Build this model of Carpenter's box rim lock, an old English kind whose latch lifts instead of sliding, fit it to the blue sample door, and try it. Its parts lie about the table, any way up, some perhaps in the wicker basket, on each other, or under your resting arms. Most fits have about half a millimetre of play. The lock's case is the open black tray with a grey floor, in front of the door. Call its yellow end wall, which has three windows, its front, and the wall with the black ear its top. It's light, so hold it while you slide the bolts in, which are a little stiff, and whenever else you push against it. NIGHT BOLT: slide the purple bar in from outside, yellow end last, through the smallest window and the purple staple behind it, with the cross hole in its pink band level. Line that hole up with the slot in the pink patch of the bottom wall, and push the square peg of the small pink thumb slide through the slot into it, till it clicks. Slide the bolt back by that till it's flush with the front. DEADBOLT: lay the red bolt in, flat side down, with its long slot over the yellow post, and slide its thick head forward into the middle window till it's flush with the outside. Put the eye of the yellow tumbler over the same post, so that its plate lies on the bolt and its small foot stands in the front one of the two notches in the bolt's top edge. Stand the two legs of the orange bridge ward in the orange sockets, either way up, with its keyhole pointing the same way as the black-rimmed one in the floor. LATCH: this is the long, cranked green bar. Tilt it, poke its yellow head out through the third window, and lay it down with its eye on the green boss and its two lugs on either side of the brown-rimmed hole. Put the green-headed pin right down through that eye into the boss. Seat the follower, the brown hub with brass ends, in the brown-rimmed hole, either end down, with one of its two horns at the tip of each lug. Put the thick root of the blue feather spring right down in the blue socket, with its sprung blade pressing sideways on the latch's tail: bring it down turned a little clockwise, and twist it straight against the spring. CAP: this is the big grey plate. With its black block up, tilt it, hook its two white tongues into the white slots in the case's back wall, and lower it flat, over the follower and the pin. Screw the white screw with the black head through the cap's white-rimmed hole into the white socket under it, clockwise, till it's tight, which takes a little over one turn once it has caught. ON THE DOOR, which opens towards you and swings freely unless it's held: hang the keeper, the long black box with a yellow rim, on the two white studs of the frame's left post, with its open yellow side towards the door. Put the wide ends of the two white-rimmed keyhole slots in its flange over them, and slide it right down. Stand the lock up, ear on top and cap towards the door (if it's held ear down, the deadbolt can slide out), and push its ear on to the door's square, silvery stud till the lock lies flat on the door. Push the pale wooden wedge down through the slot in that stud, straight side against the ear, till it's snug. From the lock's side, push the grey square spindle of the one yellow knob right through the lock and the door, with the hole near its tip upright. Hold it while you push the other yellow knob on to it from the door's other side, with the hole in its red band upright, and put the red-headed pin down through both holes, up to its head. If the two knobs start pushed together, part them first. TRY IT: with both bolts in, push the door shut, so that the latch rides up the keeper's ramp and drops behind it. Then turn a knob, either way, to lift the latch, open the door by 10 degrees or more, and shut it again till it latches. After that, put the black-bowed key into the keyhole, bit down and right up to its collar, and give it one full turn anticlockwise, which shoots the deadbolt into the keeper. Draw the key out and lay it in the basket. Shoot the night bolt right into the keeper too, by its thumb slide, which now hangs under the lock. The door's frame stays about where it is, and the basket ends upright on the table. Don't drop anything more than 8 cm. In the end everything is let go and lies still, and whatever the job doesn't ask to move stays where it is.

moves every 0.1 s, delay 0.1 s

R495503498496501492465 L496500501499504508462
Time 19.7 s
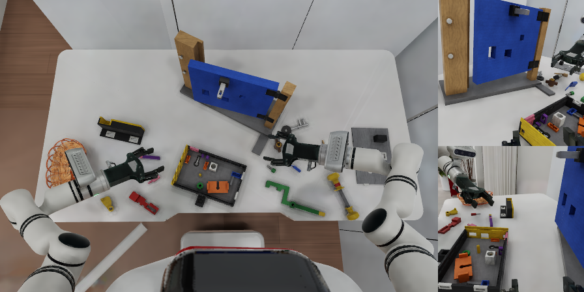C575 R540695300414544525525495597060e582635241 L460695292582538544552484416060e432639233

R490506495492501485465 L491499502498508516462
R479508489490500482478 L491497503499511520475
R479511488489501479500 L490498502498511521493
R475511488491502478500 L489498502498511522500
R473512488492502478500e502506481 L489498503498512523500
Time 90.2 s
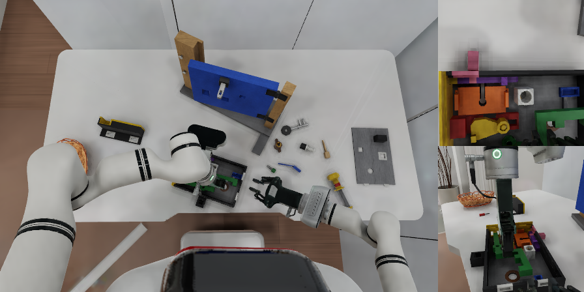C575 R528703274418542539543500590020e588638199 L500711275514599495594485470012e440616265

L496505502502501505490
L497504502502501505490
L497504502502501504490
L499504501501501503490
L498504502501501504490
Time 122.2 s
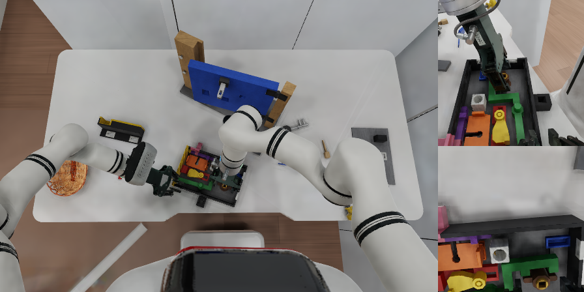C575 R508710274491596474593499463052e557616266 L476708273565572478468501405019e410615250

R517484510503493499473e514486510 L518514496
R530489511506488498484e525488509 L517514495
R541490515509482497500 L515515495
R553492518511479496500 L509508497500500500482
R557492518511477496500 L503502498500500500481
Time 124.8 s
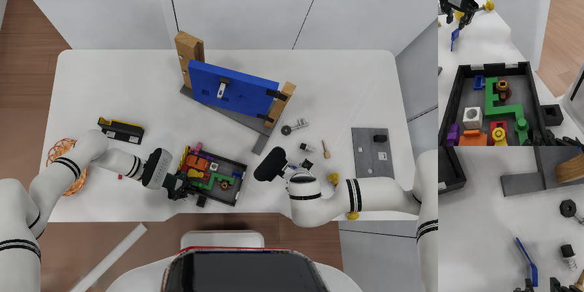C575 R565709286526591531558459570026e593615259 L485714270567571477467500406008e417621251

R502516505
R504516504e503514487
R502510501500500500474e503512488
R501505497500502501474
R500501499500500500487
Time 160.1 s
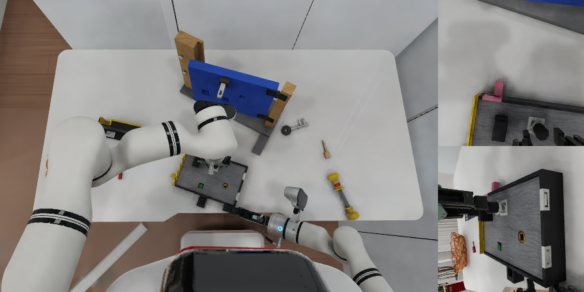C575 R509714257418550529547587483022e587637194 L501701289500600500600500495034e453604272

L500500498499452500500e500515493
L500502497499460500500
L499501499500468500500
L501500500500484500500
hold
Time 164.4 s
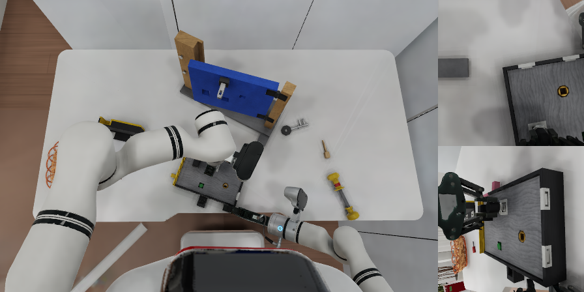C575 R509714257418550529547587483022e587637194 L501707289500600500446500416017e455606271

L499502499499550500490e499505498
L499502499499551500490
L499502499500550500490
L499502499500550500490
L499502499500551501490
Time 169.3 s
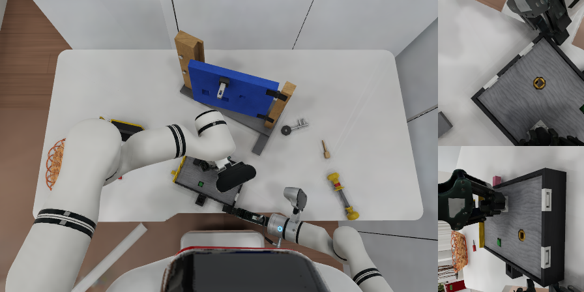C575 R509714257418550528547587484022e587637194 L502709290501600501408501460018e457603272

R501500502 L498501497499515501490
R501500502 L498500496499503501490
R501500502 L499500496
L499500496
L499500496
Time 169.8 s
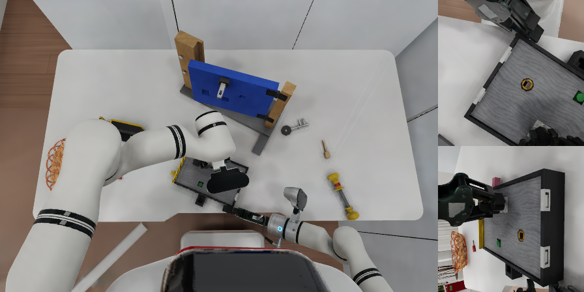C575 R509714257418550529547587483022e587637194 L501709290500600501403501478018e456603272

L499500496
L499500496
L500500497
L501500497
L501500497
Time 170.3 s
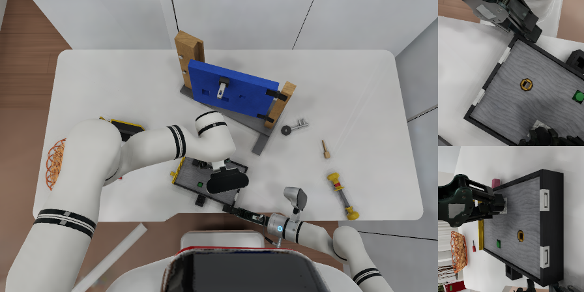C575 R509714257418550529547587483022e587637194 L501709290500600501402500478018e456603272

L501500498
L501500498
L501500498
L502500498
L502500498
L502500498
L502500498
R509494495 L502500498
R518489490 L502500498
R520488492499501499516
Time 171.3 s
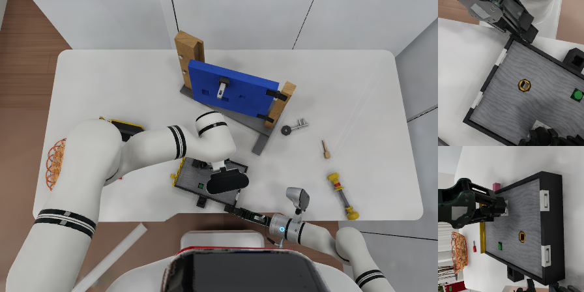C575 R512712257418550529547587484022e588636193 L501709289500600500402500478018e457603272

R518490496499500499516
R523488508499499497510 L499500502
R527485515498499497500 L499500502
R534481524500498495500 L506499501
R538480525499498493500 L513498500
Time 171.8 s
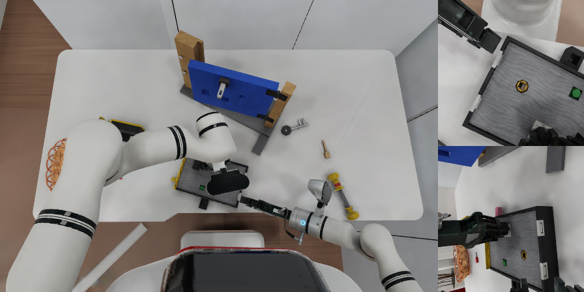C575 R525704263421553532550585481037e598631193 L501709288499600500402499478018e458604272

R539481521499498487500 L523498498
R538485513497499481500 L528498497
R534492504498499476500 L528499497
R531497497498499473500e519481514 L527499497
R525499494498499476500e506495511 L524500499
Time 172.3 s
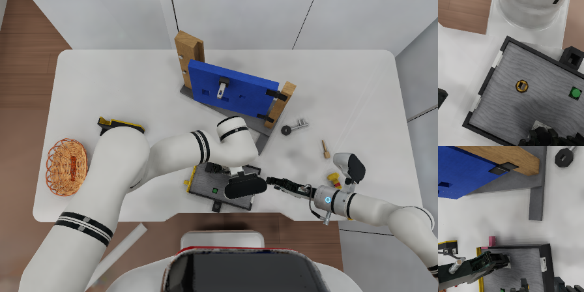C575 R542694273440574531569567473037e614620201 L512709286499600500402499478018e467604269

R521501496499499480500 L520501500
R512504495499499489500 L511500501
R505504496499498496500 L508500500
R503505494 L506500500
R503504495 L505500501
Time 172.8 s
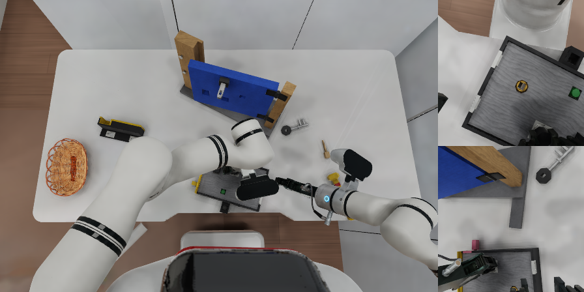C575 R548693273456585530582551473037e615619205 L517709285498600500402498478018e474605266

R504505494 L505500501
R504505494 L505500501
R503504496 L505500501
R501502497 L505500501
R501501498 L505500501
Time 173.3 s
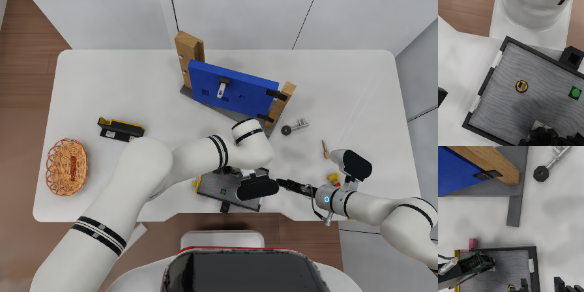C575 R549694272457586529582550473037e615619206 L517709285498600500402498478018e474605266

L505500501
L505500501
L505500501
L505500501
L505500501500500498517
L505500501500500498517
L504500501500499498514
L499499502
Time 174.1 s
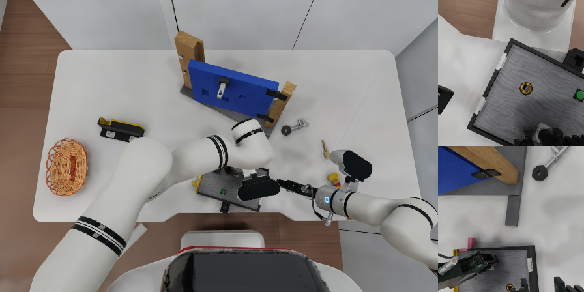C575 R549694272458586528582550473037e615619205 L519710285500600499402500478033e474605266

L499499502
L499500502
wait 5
L500486501
L499471501500499500500
L496467508502491498466
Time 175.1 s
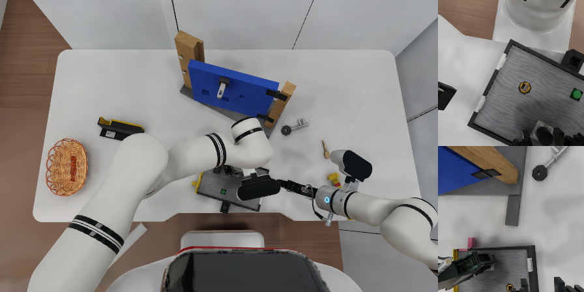C575 R549694272458586528582550473037e615619205 L519706285500600499403500478034e472603268

L492470513504484495466
L488472518505479494480
L486473521505476493500
L486473521505475493500
L486472521505475493500
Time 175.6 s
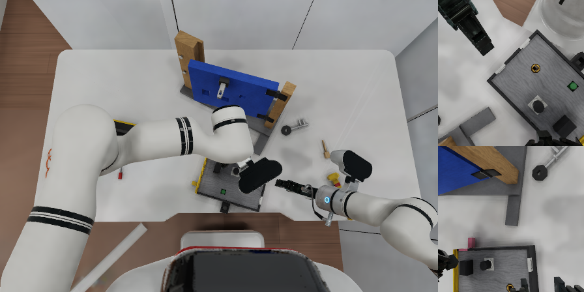C575 R549694272458586528582550473037e615619205 L515691291509599507418512445000e457594275

L487472520505476493500
L487473520505476493500
L487473519505476493500
L486473519505475493500e478495499
L486474519505475492500e480498498
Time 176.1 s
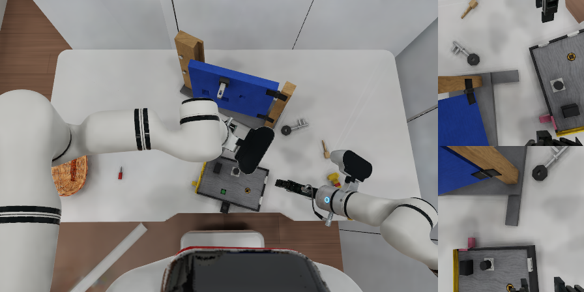C575 R549694272458586528582550473037e615619205 L509676301517596522455527415000e444587276

L486477518505476492500
L486481518504477491500
L487484518503477490500
L486490518502477488500
L487494517501478486500
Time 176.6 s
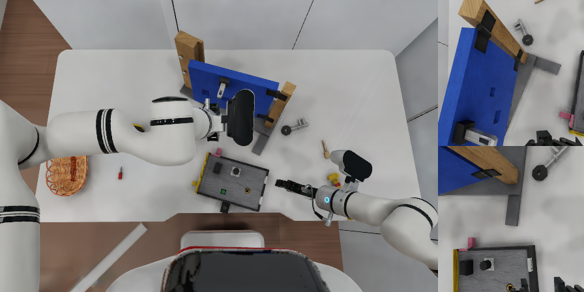C575 R549694272458586528582550473037e615619205 L504666311521591536503536407000e434587275

L486498517501478485500
L487500517501479485500
L488501516501479485500
L488501516501479484500
L488501516501479484500
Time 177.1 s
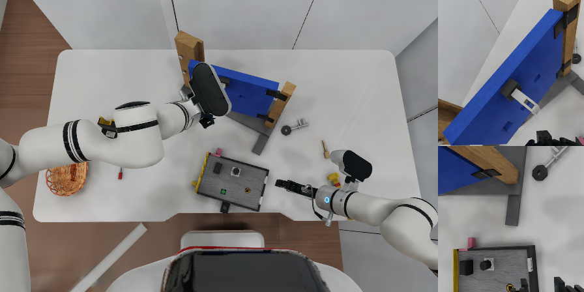C575 R549694272458586528582550473037e615619205 L498664320529583547550529418000e422595270

L488501515500479484500
L490501515501479484500
L489502515501479484500e495530482
R482492505495500499500 L491502513500482486500
R464484509490499499500 L493503513500484487500
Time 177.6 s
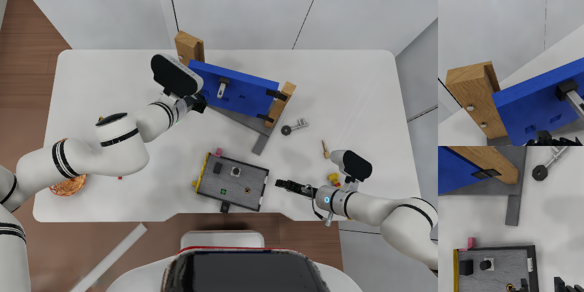C575 R548694271458587526582548470037e614620209 L492664330531574560583509446000e417606262

R447479516492495496500 L498506516500492492500
R444484516491495492500 L502509517500500496500
R441495516495494486500e425512585 L505505515500503498500
R441505515498494482500e409506569 L505501511500505499500
R440516512505494480500 L505499510500506499500
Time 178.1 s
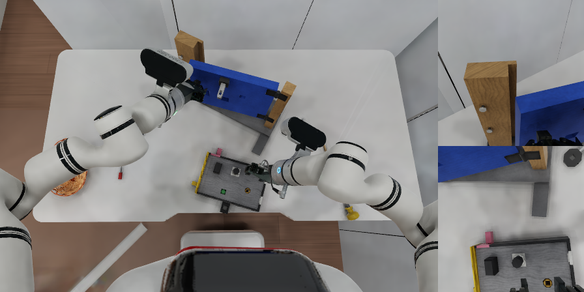C575 R525690279474596510589528465037e593626247 L491667338534571562587501451000e417611260

R442524512511495477500 L502500510500505499500
R450522508512496481500 L503499510500505500500
R458518505511496485500 L504499510499505500500
R477510501506498492500e459485502 L505498510500505499500
R488501498502498499500e487487507 L505498509500505499500
